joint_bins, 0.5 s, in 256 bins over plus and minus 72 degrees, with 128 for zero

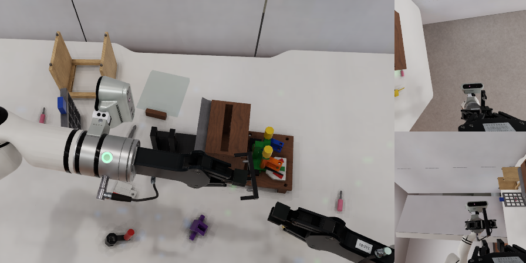R joints -13 97 -117 -87 -36 -64 145, 242 -47 269, 38 93 5, 7 3 -100, 22. L joints -32 -98 111 48 -139 -87 28, 287 3 273, -12 -99 -6, -8 -5 100, 2. Camera 94 51 776, 46 2 -89, 4 -100 0

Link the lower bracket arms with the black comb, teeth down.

131 133 126 130 127 131 127 94 128 128 128 128 128 128 128 0
